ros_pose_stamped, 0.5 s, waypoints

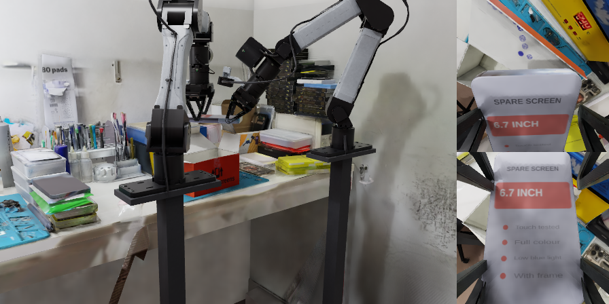R 223 -52 201, 42 46 -79, 71 -70 -3, 89. L 292 13 207, 0 0 -100, 71 -70 0, 98. Camera -758 692 375, 78 -58 -22, -60 -80 0
right_pose: {position: {x: 0.2228, y: -0.0517, z: 0.2009}, orientation: {x: -0.873, y: -0.360, z: -0.296, w: 0.139}}
right_gripper: {position: 0.0894}
left_pose: {position: {x: 0.2920, y: 0.0130, z: 0.2068}, orientation: {x: 0.923, y: 0.385, z: -0.002, w: 0.000}}
left_gripper: {position: 0.0978}

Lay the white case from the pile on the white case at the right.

right_pose: {position: {x: 0.2279, y: -0.0793, z: 0.2012}, orientation: {x: -0.890, y: -0.319, z: -0.303, w: 0.123}}
right_gripper: {position: 0.0765}
left_pose: {position: {x: 0.2954, y: 0.0541, z: 0.2576}, orientation: {x: 0.934, y: 0.357, z: 0.004, w: -0.007}}
left_gripper: {position: 0.0982}
